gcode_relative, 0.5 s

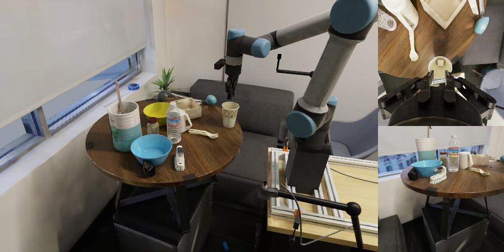R 388 -86 175, 0 1 -100, -22 -98 -1, 33. Camera 313 1155 733, 19 -84 -51, -97 -22 0

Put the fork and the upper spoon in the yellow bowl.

G91 G1 X0.1 Y-0.1 Z10.6
